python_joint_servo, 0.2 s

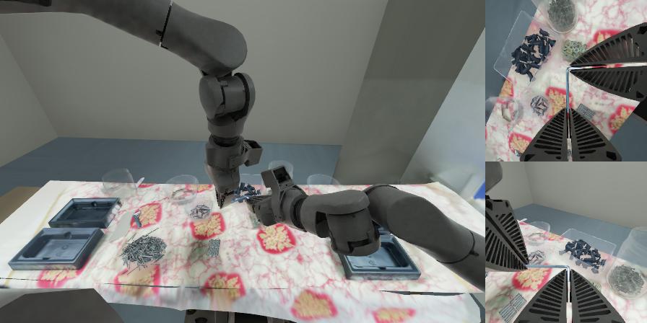R joints -75 -51 -33 -150 84 -48 -56, 208 -3 125, 71 41 -58, 50 -87 0, 4. L joints -40 21 125 -109 -140 61 32, 181 80 140, 18 10 -98, -85 -49 -20, 3. Base. Camera -233 26 557, 84 -1 -54, -1 -100 0
right.servo_j([-1.308, -0.888, -0.572, -2.613, 1.473, -0.845, -0.978])
right.gripper.move(0.004)
left.servo_j([-0.707, 0.365, 2.179, -1.900, -2.447, 1.059, 0.560])
left.gripper.move(0.003)
base.move(0.000, 0.000, 0.000)

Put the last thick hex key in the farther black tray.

right.servo_j([-1.310, -0.887, -0.567, -2.615, 1.473, -0.849, -0.978])
right.gripper.move(0.000)
left.gripper.move(0.000)
